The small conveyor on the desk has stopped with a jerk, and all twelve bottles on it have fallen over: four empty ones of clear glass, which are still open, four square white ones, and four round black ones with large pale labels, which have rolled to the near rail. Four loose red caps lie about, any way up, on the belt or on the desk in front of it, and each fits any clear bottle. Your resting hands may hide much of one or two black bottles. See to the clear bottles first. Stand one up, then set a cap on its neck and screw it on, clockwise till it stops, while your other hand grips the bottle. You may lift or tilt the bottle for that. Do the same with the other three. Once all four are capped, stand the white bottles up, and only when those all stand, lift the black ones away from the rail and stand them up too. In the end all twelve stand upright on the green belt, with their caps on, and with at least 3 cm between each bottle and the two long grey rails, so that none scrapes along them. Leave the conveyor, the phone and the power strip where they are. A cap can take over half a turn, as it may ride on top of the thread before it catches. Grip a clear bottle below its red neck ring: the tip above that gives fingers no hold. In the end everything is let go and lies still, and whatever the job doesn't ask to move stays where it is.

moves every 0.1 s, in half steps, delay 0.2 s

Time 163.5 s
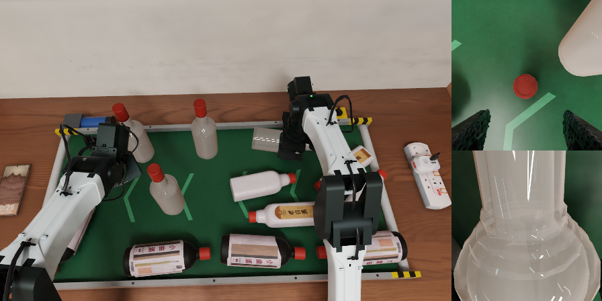C562 R542698362487597519484516403095 L423682333476587543587500548061

R498494502 L492502501
R500496502 L492502501
L494502501
hold
hold
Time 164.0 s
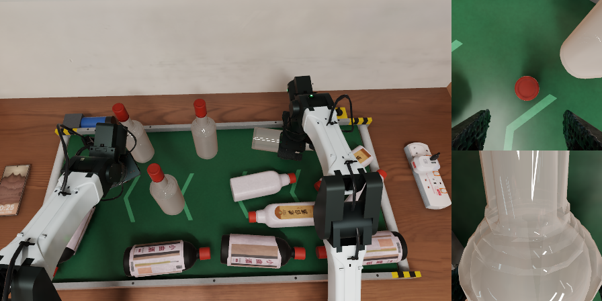C562 R542698362487597519484517403095 L423682333476587543587499550061

hold
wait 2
L499518504
L497536509
L495552509
L493558505496498501500
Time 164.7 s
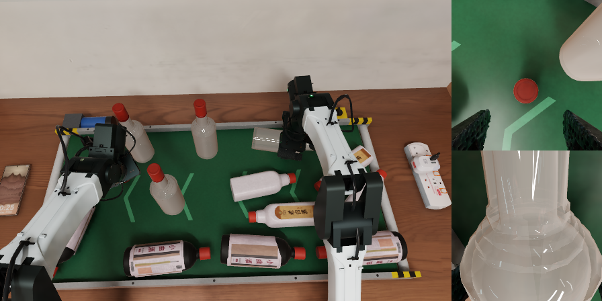C562 R542697362487597519484517403095 L422684334477586545586497550061

L494540503
L495530505
L494524511
L492526512
L493524507
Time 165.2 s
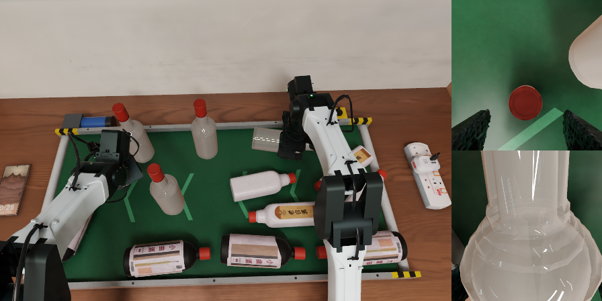C562 R542697362487597519484517403095 L421693336476587544586498551061

L495520505
L497516507
L497518505
L495518505
L495518505
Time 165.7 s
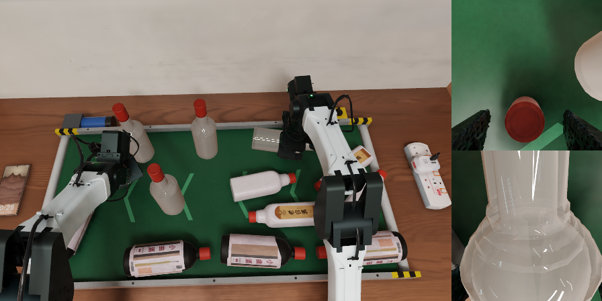C562 R542697362487597519484517403095 L420697338476587544585497552061

L497514505
L498508502
hold
hold
hold
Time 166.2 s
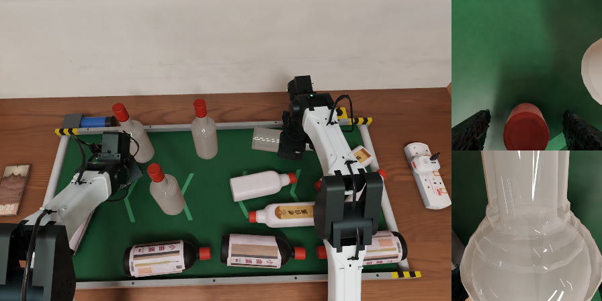C562 R542697362487597519484517403095 L419699338476587543585497553061

R498500498498500500460 L500502502500504502460
R500500498498500500460 L500502502500504502460
R500500502500500500460 L500502498498504502461
R498500502500500500460 L500502498498502502472
R498500502500500500460 L500502498498500500472
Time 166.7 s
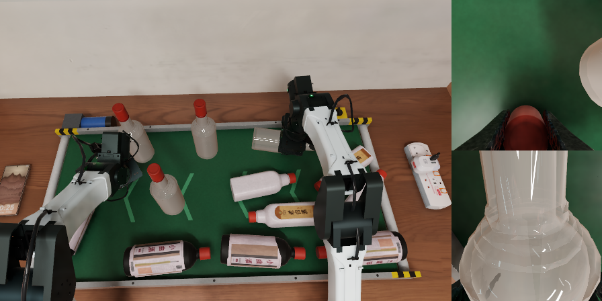C562 R542697362487597519484517403066 L419699339476587544586497551029

R500500502500500500460 L500502498500500500472
R498466502 L508474488
R496434503500500502490 L515446479498502502490
R500410510512492496490 L516412465503496493490
R503410518519486491490 L514378465512488488490
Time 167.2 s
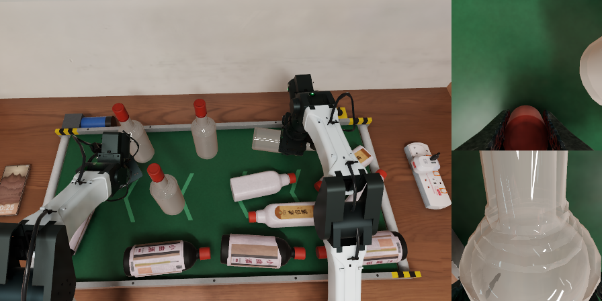C562 R542694360487598517484515402066 L419699338476587542586499551029

R506432509519476483490 L522368472522480476490
R506432511527468477490 L528374471527474467490
R502446510523474480490 L527408489526478473490
R500448500523470478490 L530422483523476470490
R500454500524468476490 L533432468519474466490
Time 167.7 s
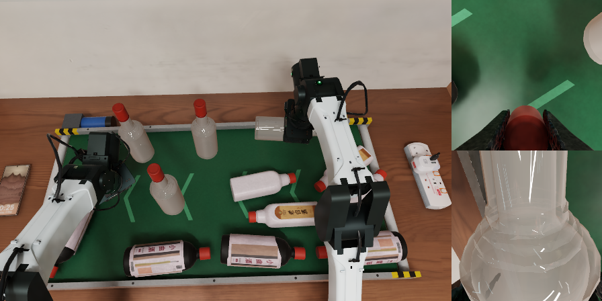C562 R543681364490596526494526404066 L421685326481590539582493557029

R504456499526464471490 L541430453518470461490
R506454499527462469490 L546430446519468458490
R506454499529460467490 L551438443519468456490
R506456497529460467490 L551444441517466457490
R503458495529462465490 L553448438515466455490
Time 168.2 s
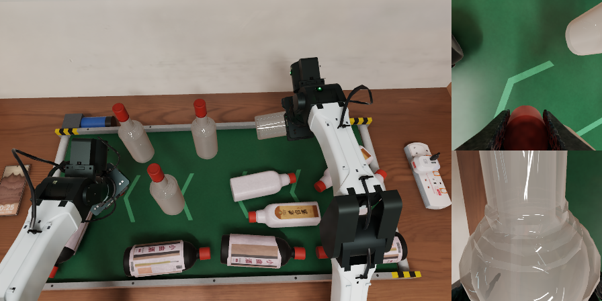C562 R543674366496591541517541410066 L426675317491589544568473568029

R503460495529462465490 L553450438515466455490
R503462493527462465490 L552454437515466455490
R505464493527462465490 L552456437515468455490
R507464493529464465490 L550458435514468453490
R509464494529464465490 L548460435512466453490
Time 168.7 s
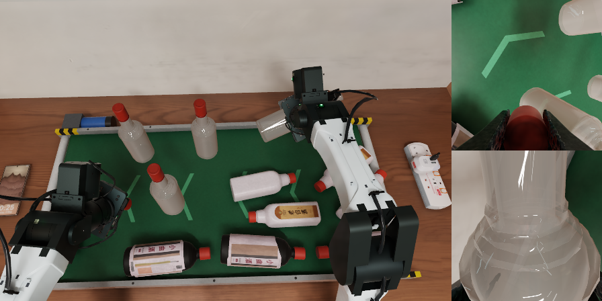C562 R543669367499582557544552427066 L434667305503586551545453576029

R509466492529464465490 L546462436512466453490
R509466492531464466490 L542464436512466453490
R506468489529464467490 L536468439511468454490
R504470487529464467490 L533470442509468454490
R504470489529464469490 L522480462503476467490
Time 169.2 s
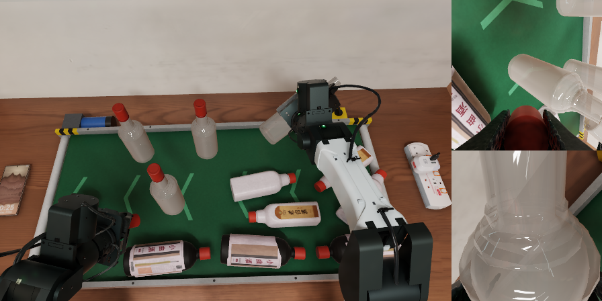C562 R543664367498569573568554451066 L443661292514578561518438576029

R504472489529464469490 L509488480501482480490
R504472487531464468490 L501494494500488490490
R502472486531464468490 L499494494501494494490
R499474484531462468490 L499494494
R497474484531462468490 L501494496
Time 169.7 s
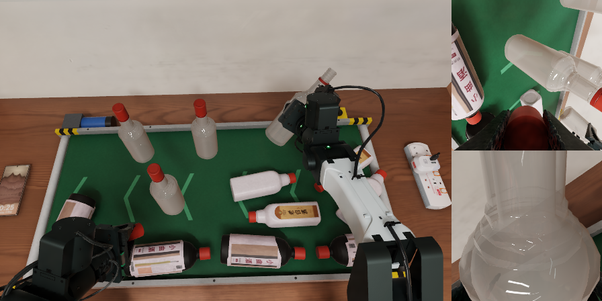C562 R543661367493554584585547477066 L446659286520574565499434575029

R495476485531462468490 L501494496
R493478483533462468490 L499498496
R493480481533462468490
R490482477533464468490
R490486477533464468490
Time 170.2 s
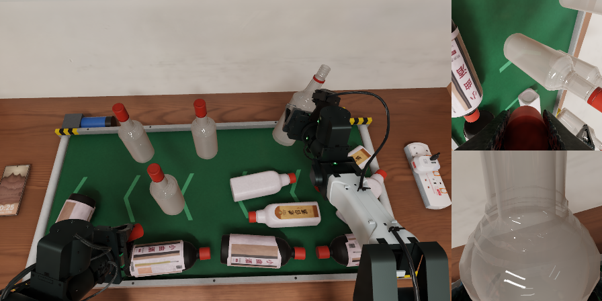C562 R543659365483538591595532504066 L446658286520573566497434575029

R488490476535462468490
R488506476533462468490
R488526476531462468490
R487566480520470474490
R488600486507478483490
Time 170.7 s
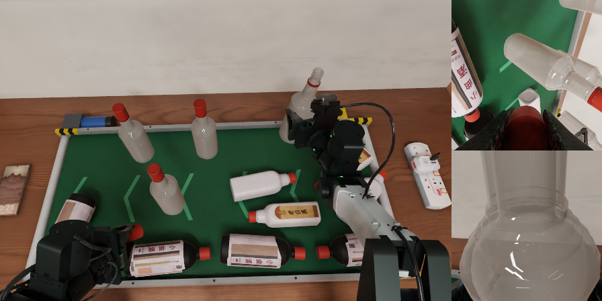C562 R543655363470520593595510529066 L446658286520573566497434575029

R490608488498484488490
R496594488495490493490
R500570490499494496490
R501556492
R501552492
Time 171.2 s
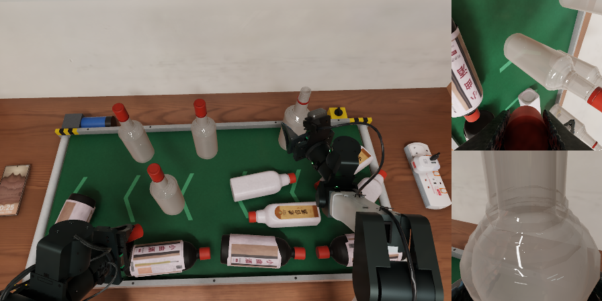C562 R541667361461516591592499539066 L446658286520573566497433575029

R502552489494498499490
R502546489
R503544491
R503544491
R502546489
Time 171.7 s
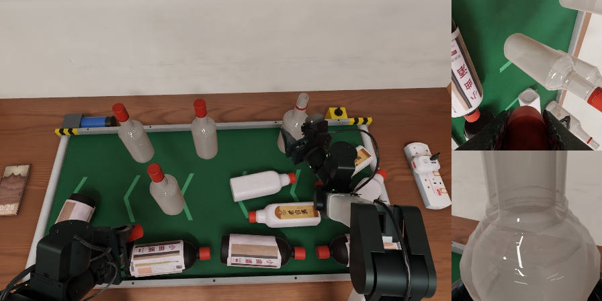C562 R541672361461515591592498540066 L446658286520573566497433575029

R502546489
R502540489
R502536489
R502530489
R502526489
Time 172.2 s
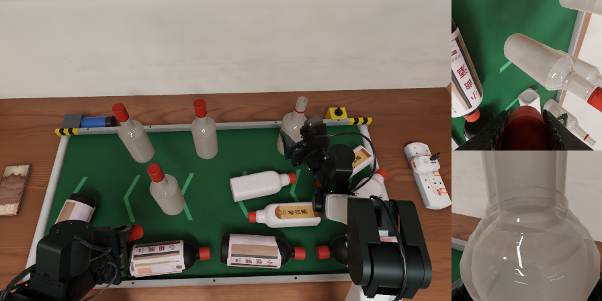C562 R541676362461516591592498540066 L446658286520573566497433575029

R502526489
R502528489
R503524491
R501516494
R501512496
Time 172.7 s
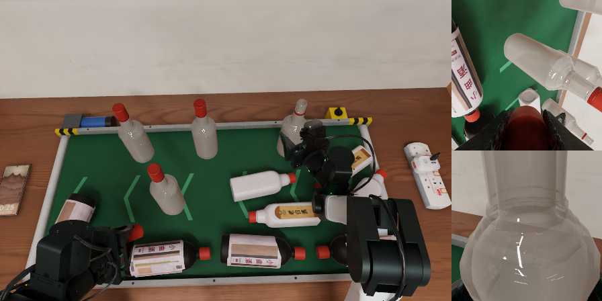C562 R541677361461516591592498540066 L446658286520573566497433575029

R501512496
R502512498
R502512498
R502512498
R502512498
R502512498
R502510498
R502510498
R500510498
R502510498
R502510498
R502510498
R502510498
R500510498
R500510498
R502510498
R498478498 L516476510501500506490
R494446499500500502490 L532454519502502510490
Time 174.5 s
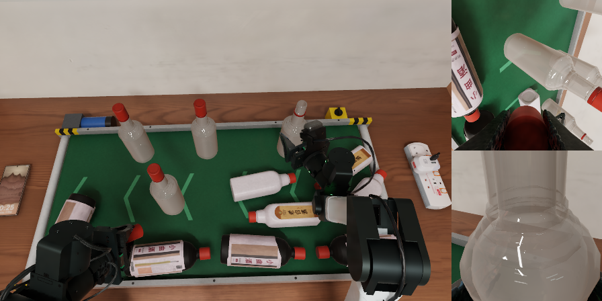C562 R541678361460515590591498541066 L446658286520573566497434575029

R483410493507496495490 L547420537506500513490
R471378487518492489490 L553396548513496516490
R458372481530488483490 L551400548515494516490
R450366480543486479490 L544408547515492516490
R442362481549484478490 L537418540514490514490
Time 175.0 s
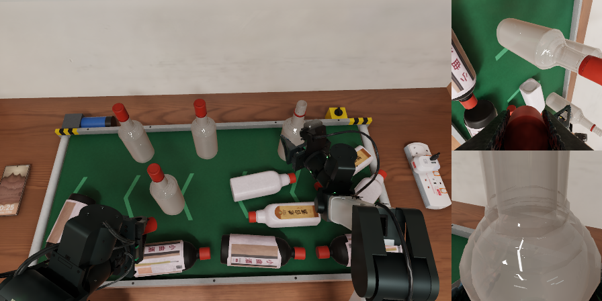C562 R541677358461524589591498541067 L456649289518576562509436576029

R436364480551482475490 L541420540516492513490
R438364478553484475490 L545416539518492513490
R442366479553484477490 L545420539516492512490
R441370477553484477490 L547426541516492512490
R441374475553484477490 L552426542516492513490
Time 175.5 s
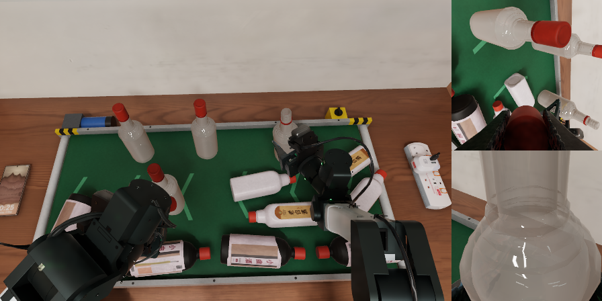C562 R534673353456521587586481548066 L467637295510576565519435573029

R441376473551484477490 L551430540516494512490
R440376471553484477490 L558436543518494511490
R440376471555484477490 L560440545520496513490
R442378471553484479490 L560446543520496511490
R444382471552486481490 L550466544516496510490
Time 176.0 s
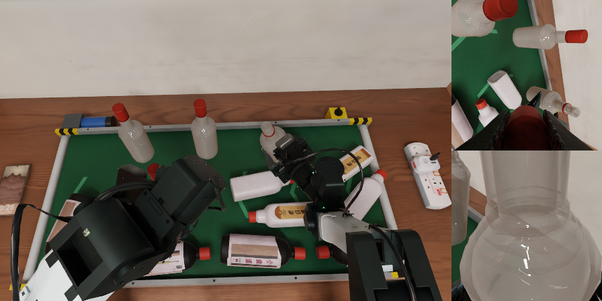C562 R526670347451517585576461552066 L479626301503573569526433570029

R447384472550486484490 L541480542515494508490
R451386476548488486490 L535488537513494506490
R458388481545490488490 L529490530511496504490
R467390485541492493490 L518488521509496503490
R469390487540492495490 L511492518508496501490
